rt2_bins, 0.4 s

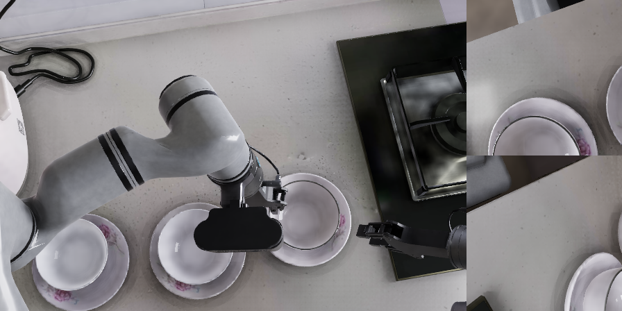R 235 -198 85, 33 57 -75, 38 65 66, 26. L 302 -44 107, -7 -24 -97, 25 94 -25, 26. Camera 119 31 938, 31 -5 -95, -16 -99 0

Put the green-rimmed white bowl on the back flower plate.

0 128 128 128 128 128 128 155 128 140 148 128 128 128 153
